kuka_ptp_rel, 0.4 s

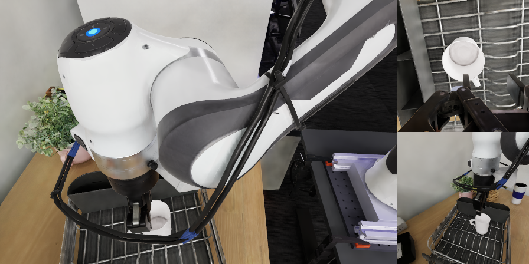R joints 18 27 1 -94 -1 121 8, 641 214 210, 0 0 -100, -18 98 0, 50. Camera 528 437 662, 4 -69 -72, -100 -6 0

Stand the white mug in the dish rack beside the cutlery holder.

PTP_REL {A1 0.02, A2 -0.17, A3 0.01, A4 -0.39, A5 -0.23, A6 0.08, A7 0.09}
GRIP(50.3)
